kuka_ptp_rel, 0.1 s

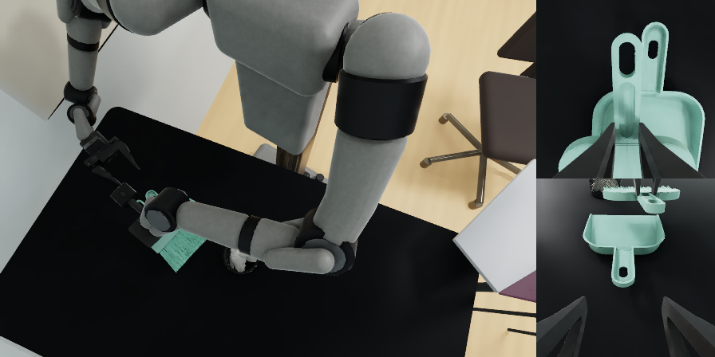R joints -3 69 -40 -70 38 -54 -65, 329 -296 91, 14 89 -42, 99 -15 0, 59. L joints -37 12 -75 -95 4 52 -35, 380 -139 109, -4 -40 -92, -99 11 -1, 18. Torso joints 709. Base. Camera 362 185 868, -28 -19 -94, -55 84 0

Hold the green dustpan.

R: GRIP(60.0)
L: PTP_REL {A1 0.69, A2 -2.45, A3 -1.80, A4 1.56, A5 -0.67, A6 1.85, A7 0.00}
L: GRIP(0.0)
